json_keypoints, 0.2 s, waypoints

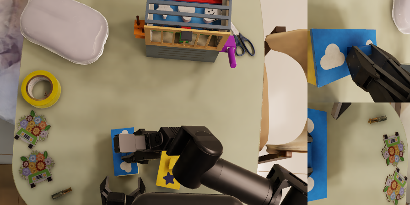R 258 130 101, -9 61 -79, 99 15 1, 34. L 178 136 51, 83 1 -56, 2 -100 1, 88. Camera 163 45 1168, 22 1 -97, 5 -100 0
{"right": {"points": [268.6, 57.3, 195.9, 231.3, 125.9, 100.9, 284.5, 134.3, 101.4]}, "left": {"points": [78.0, 134.8, 117.5, 178.6, 81.9, 51.2, 176.7, 190.1, 50.2]}}

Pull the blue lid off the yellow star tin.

{"right": {"points": [255.1, 56.2, 196.2, 244.1, 130.4, 102.0, 264.1, 130.7, 102.0]}, "left": {"points": [91.9, 134.3, 108.8, 192.5, 81.4, 42.4, 190.5, 189.7, 41.4]}}
